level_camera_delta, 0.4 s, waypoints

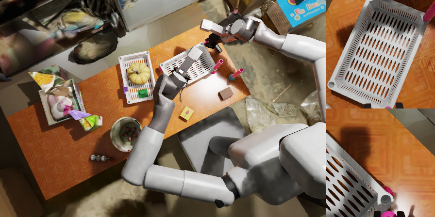R 232 1157 464, -43 89 14, 30 0 95, 19. L 90 1012 259, 25 89 39, 80 3 -60, 30. Camera 1258, 0 100 9, 100 0 0

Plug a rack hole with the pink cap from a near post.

R500500500500500500481 L463510445487528507501
